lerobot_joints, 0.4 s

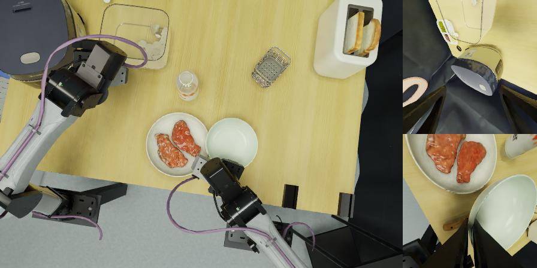R joints 46 64 42 -45 9 -32, 190 -156 114, 38 16 -91, 91 -26 33, 7. L joints -27 104 107 -72 -41 67, 403 232 275, 54 47 -70, -82 9 -57, 89. Camera 186 -96 1052, 10 1 -100, 15 -99 0
{"right_j1.pos": 46.4, "right_j2.pos": 64.1, "right_j3.pos": 41.7, "right_j4.pos": -44.9, "right_j5.pos": 9.4, "right_j6.pos": -32.1, "right_grip.pos": 8, "left_j1.pos": -27.0, "left_j2.pos": 104.0, "left_j3.pos": 106.6, "left_j4.pos": -72.2, "left_j5.pos": -41.5, "left_j6.pos": 66.8, "left_grip.pos": 100}

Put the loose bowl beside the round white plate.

{"right_j1.pos": 55.4, "right_j2.pos": 71.4, "right_j3.pos": 47.9, "right_j4.pos": -39.9, "right_j5.pos": 8.6, "right_j6.pos": -32.4, "right_grip.pos": 0, "left_j1.pos": -27.0, "left_j2.pos": 104.0, "left_j3.pos": 106.6, "left_j4.pos": -72.2, "left_j5.pos": -41.5, "left_j6.pos": 66.8, "left_grip.pos": 100}
